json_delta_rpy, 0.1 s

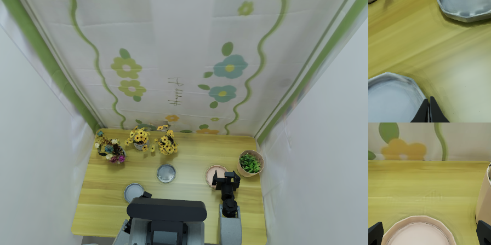R 440 -251 136, 92 0 -39, 0 -100 0, 89. L 325 176 25, 81 -6 -59, -30 -90 -32, 2. Camera 64 -33 1323, 49 1 -87, 5 -100 2

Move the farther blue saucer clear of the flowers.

{"left": {"position": {"x": -0.5, "y": -0.2, "z": 0.1}, "grip": 0.22}}
